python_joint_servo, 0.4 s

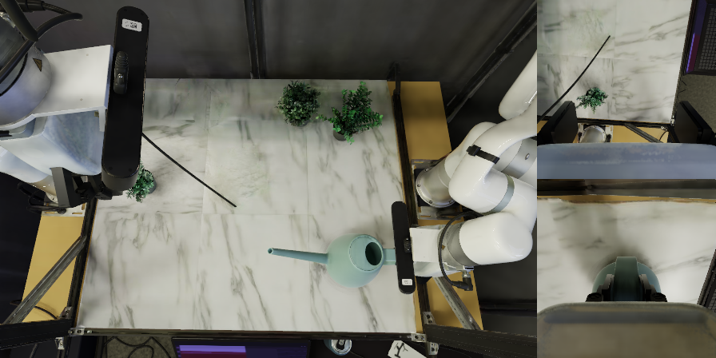R joints 61 -45 -11 -15 51 70, -215 -367 147, 1 22 -98, -100 0 -1, 27. L joints -23 1 -124 4 116 -25, -143 147 551, 1 -11 -99, -100 -7 0, 88. Camera -316 -60 971, 33 1 -94, 1 -100 -1
right.servo_j([1.072, -0.778, -0.197, -0.257, 0.883, 1.219])
right.gripper.move(0.027)
left.servo_j([-0.403, 0.023, -2.168, 0.076, 2.026, -0.441])
left.gripper.move(0.088)

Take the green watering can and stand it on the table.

right.servo_j([1.072, -0.776, -0.188, -0.260, 0.869, 1.222])
right.gripper.move(0.000)
left.gripper.move(0.089)
